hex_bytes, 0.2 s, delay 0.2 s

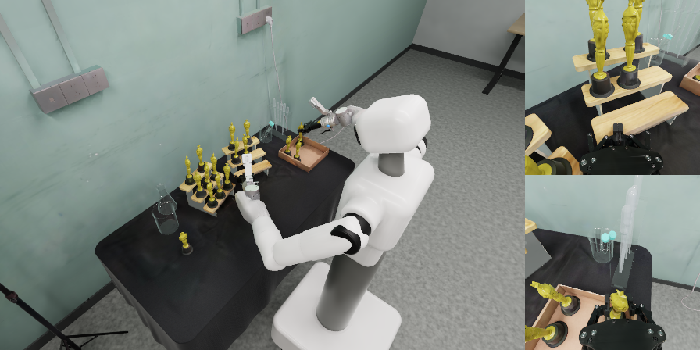R 218 1000 1411, -77 53 36, 42 0 91, 28. L -85 1045 1091, -19 37 91, 98 0 20, 0. Camera 1115, 0 69 72, 100 0 0

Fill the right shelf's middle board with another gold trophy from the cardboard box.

9966A8832779850821FFF800800800800800800FFF
